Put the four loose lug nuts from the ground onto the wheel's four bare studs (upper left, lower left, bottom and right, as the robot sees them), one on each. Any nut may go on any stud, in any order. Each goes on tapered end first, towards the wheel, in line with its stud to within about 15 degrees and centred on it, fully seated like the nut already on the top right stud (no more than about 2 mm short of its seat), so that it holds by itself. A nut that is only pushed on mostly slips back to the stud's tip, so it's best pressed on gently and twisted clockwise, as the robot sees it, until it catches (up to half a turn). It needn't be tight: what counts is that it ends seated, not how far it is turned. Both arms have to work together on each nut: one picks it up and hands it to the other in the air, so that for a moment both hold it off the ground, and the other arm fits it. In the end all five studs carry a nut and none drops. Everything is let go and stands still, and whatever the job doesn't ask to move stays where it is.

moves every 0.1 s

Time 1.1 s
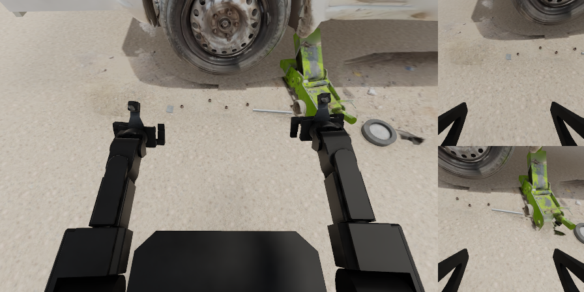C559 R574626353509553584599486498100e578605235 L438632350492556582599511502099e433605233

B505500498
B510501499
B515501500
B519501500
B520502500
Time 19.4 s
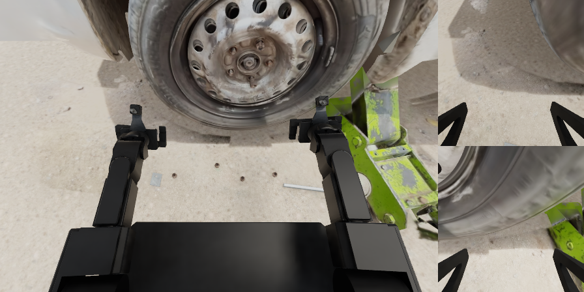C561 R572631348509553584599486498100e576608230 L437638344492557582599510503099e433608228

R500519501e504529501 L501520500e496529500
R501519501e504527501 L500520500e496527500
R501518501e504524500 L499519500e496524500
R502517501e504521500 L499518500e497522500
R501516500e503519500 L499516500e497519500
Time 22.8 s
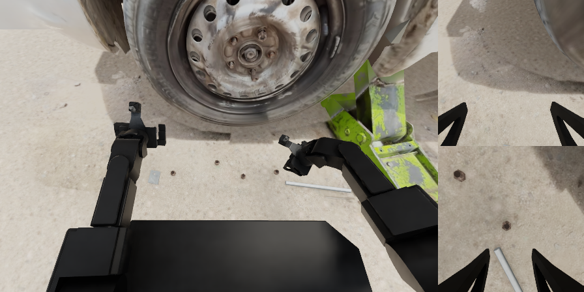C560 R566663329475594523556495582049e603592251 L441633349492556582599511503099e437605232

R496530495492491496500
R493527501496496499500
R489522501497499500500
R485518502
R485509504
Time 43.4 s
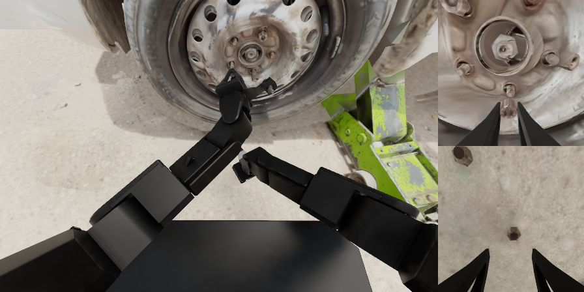C560 R527677323493599512587500549050e581592273 L512592366498500600546589501019e452596270

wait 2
L500502501
L500502502
L499501503
L500500503
L500500505
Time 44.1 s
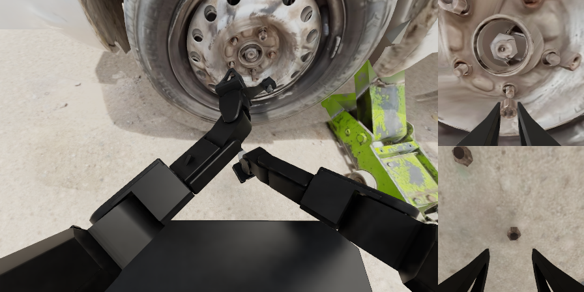C560 R527677323493599512587500549050e581592273 L512592368498500600546589501019e453596271

L500501507e498495509
L500501505e496495508
L501500505
L500501506
L500500505
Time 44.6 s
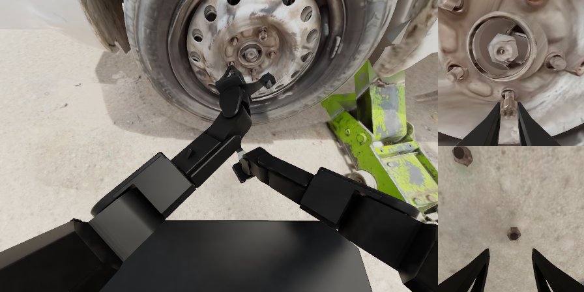C560 R527677323493599512587500549050e581592273 L512592371497501600547588501019e453594274

hold
hold
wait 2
L500500502500501500504
L500500504499500500500
L500500505500500509500
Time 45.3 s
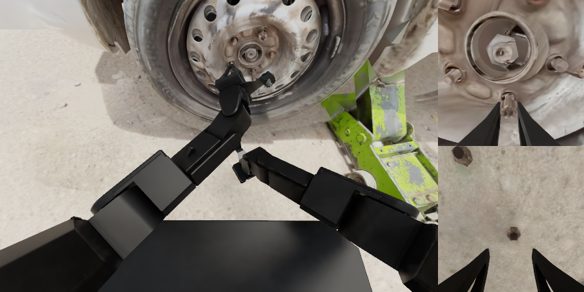C560 R527677323493599512587500549050e581591273 L512592372497501600545589500020e453593275

L500500506500500517500
L501500505500501519500
L501499504501502520500
L500499504501502520500
L500499504500501520500
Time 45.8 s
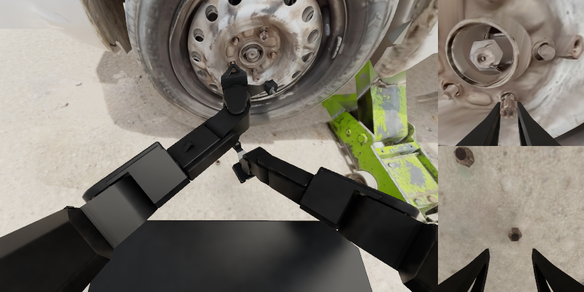C560 R527677323493599512587500549050e581591273 L512592372497501600514599500020e449589280

L500499503500501520500
L500499503500502520500
L500499502500502520500
L500499502501501520500
L500500502501501519500
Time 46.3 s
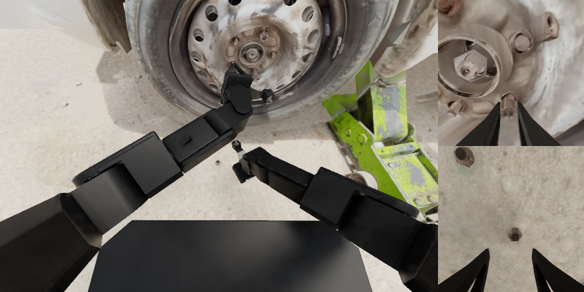C560 R527677323493599512587500549050e581591273 L512592373497500600479598499020e446584285

L500500501500502519500
L500499501500502520500e494485515
L500499501500501520500
L500499501501501520500
L501500501501502519500
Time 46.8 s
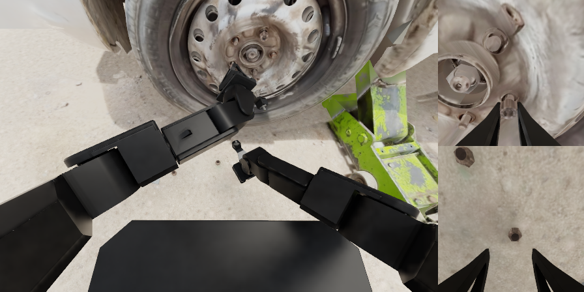C560 R527677323493599512587500549050e581591273 L512592373497500600447585499020e445578291

L500500501500502520500
L500500501500501520500
L501499501500501519500
L501499501500502519500
L501500501501502519500
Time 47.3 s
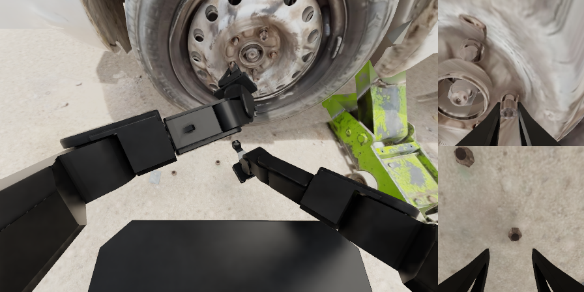C560 R527677323493599512587500549050e581591273 L512592373498500600421561499020e445572297

L500500500501502519500
L500500500500501520500
L501500500500501519500
L500500501501501519500
L498501501501500520500
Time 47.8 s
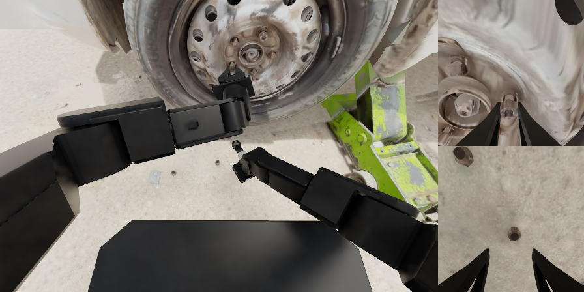C560 R527677323493599512587500549050e581591273 L512592373500500600405530500020e447564302

L498501501500500520500
L498501501500500520500
L498501501501500521500
L498501501502500521500
L498501501501500521500
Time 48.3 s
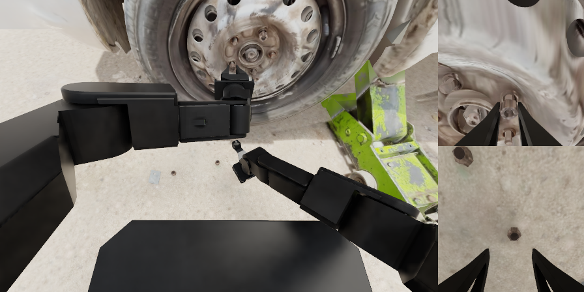C560 R527677323493599512587500549050e581591273 L512592373500501600400496500021e453556307

L498501501501501521500
L498501501501501521504
L498501501501500521500
L498501501502500521500
L499501501502501521500
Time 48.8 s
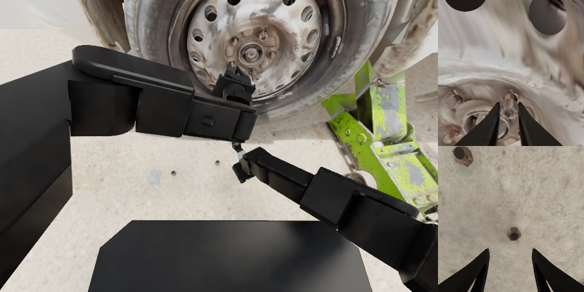C560 R527677323493599512587500549050e581591273 L512592373500501600406465501021e461546311

L499501498501500513500
L499501495501500505500
L498502492
L498502493
L500503493
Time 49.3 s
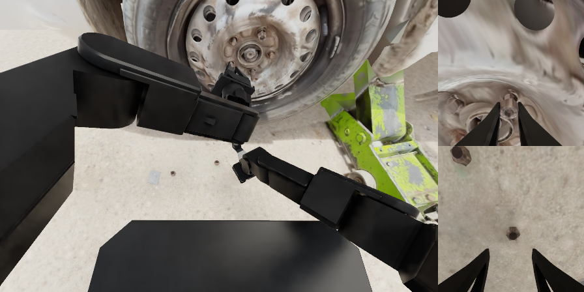C560 R527677323493599512587500549050e581592273 L511592373500501600411455500020e464543312

L502503493
L501502494
L501502494
L501502494
L501502494
L501503494
L501503494
L500502494
L500502494
L501503494
L502503494
L501502494
L500502494
R500504500501500501500 L500503495500500500530
R500507500503500502500 L501502495500501500530
R503516499505500503500 L501505496499501500520
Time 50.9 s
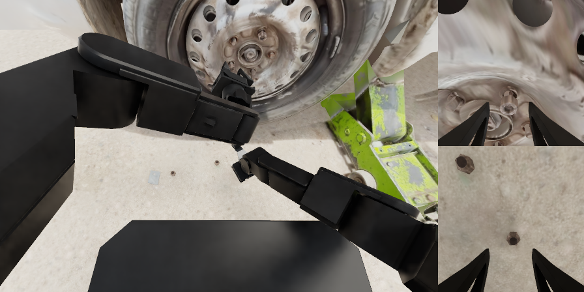C560 R526677326489598518587500550050e581592272 L511592372500500600411455500047e464543312

R505524498506501503500 L501503497
R508527492503502501500 L501502485
R505525488 L500502473
R497518492 L502507460498502495500
R493513496 L498507457498503491500
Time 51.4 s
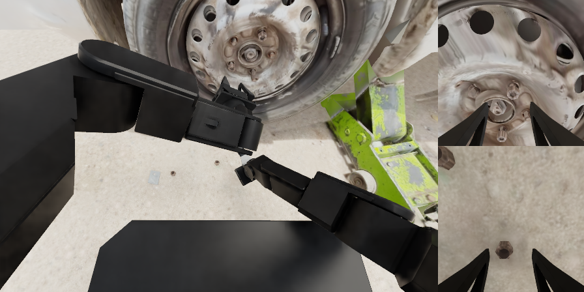C560 R528685326488597523587500549050e579593271 L512594359501501600410457502049e461545311

R495509497 L500490472505508480500
R498508498 L494497484500508470500
R498505499 L483507486496509467500
R496503499 L486508484496513464500
R495501500 L488506485494514464500
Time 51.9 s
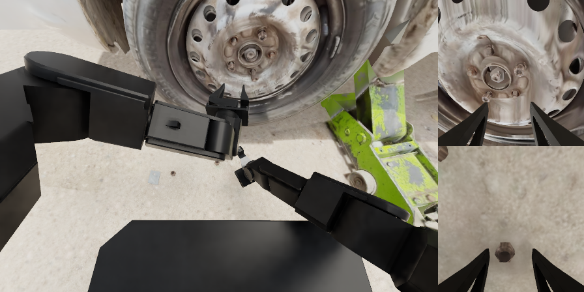C560 R529688325488597522588500548050e578593272 L512590351521492597404517522049e443548309

R495501500 L487509485492514465500e449514482
R495501500501500501460 L485511484490515465500e450518478
R495501500500500501460 L483512486487514465500
R496501499500499501474 L484504491488514467500
R499501499500500500490 L485504493487514467500
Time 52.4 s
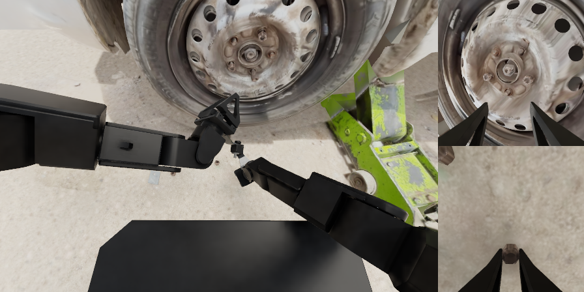C560 R527688325487597522587500549019e577593272 L510592343545489589443573538049e423553301

R500497500500500500491 L484508493485514468500
R499492500500500500491 L481511495484513470500
R499472500500500502490 L481510496482513471500
R498454500500499504490 L483510496481515473500e484517479
R499437502499501511490 L484509495480516474500e486514482
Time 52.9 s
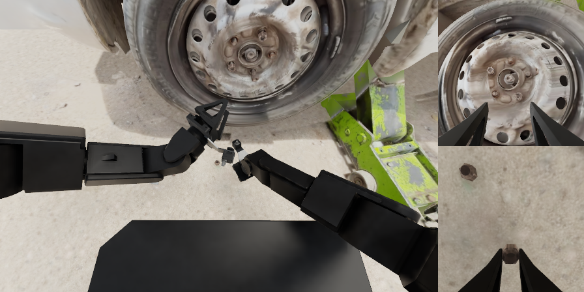C560 R525675326485597519588504548019e583592270 L506593335567482573515598510049e413560291

R498432498496503517490 L482509494478515475500
R493429499494503524490e535497479 L486507491479517477500
R489431499493503528490e527500479 L489508487477519477500
R492435500492506528490 L490508482475521479500
R497437499491505526490 L491505481474521480500
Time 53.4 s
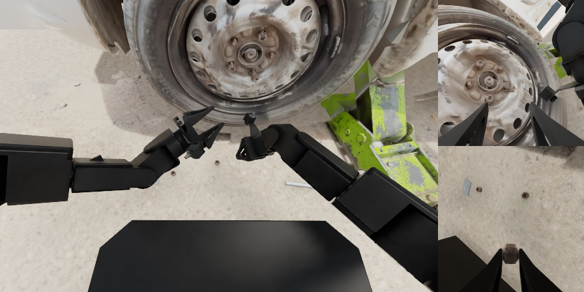C560 R518640326444582506578551536019e596591264 L502597330582480554549574454049e408561286

R498436500491505526490 L489500487473519480500
R497437499491506527490 L489497490473519481500
R496438498491506527490 L489498491472520484500
R495440498491505526490 L487498496472520486500
R493442498492504525490 L489496503477516490500
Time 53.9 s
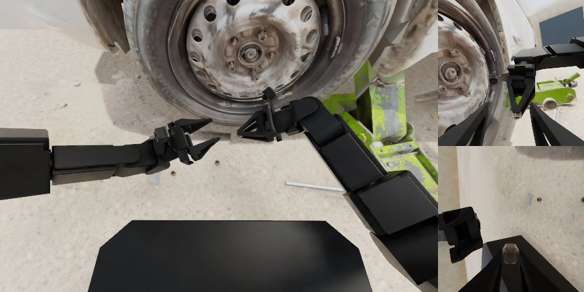C560 R516608327411546501546587515019e598592259 L500595321592474530535517408049e402556285

R488444498493504524490 L491502505481513495500e500492505
R489461495495503517490 L501502505488508497500e504498505
R494476494497501511490 L509499512495501499500
R498490495498500505490e506499498 L513496510
R499498496e509496500 L518492509
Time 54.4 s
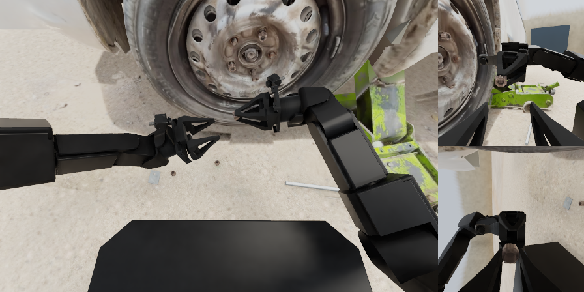C560 R512592327403524503524597506019e594595257 L501596321594476524525499403049e403554287

R501502495 L511494508
R504502496 L505495507
R504501497 L501497506
R503501497 L500497506
R502501498 L500497506
